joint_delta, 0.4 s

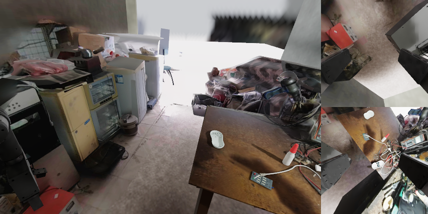R joints 105 24 -14 -114 -40 -121 -156, 253 -474 306, 59 3 -81, 48 -81 32, 86. L joints -128 -70 116 -114 -49 137 -6, 435 417 -24, -6 0 -100, -68 -73 4, 86. Torso joints 445. Base. Head 0 30. Camera 140 -1 494, 87 0 -50, 1 -100 2

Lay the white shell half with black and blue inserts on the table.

B518509510
